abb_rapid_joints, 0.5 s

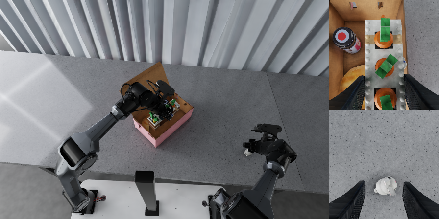R joints -42 67 -48 15 52 -44, 227 -441 100, 48 -10 -87, -13 -99 4, 44. L joints -42 109 -110 -4 70 2, 334 -31 179, 33 -33 -88, -71 -71 1, 46. Camera -100 -31 834, 56 -1 -83, 3 -100 3
T_ROB_R: MoveAbsJ [-42.3,67.2,-48.5,15.2,52.3,-43.8], vmax, fine, tool0;
T_ROB_R: g_MoveTo 44.4;
T_ROB_L: MoveAbsJ [-42.0,108.9,-110.2,-4.5,69.7,1.8], vmax, fine, tool0;
T_ROB_L: g_MoveTo 45.9;

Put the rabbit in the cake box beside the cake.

T_ROB_R: MoveAbsJ [-17.3,67.0,-48.2,-21.5,54.6,40.7], vmax, fine, tool0;
T_ROB_R: g_MoveTo 44.0;
T_ROB_L: MoveAbsJ [-42.0,108.6,-110.5,-5.0,68.6,1.8], vmax, fine, tool0;
T_ROB_L: g_MoveTo 0.0;
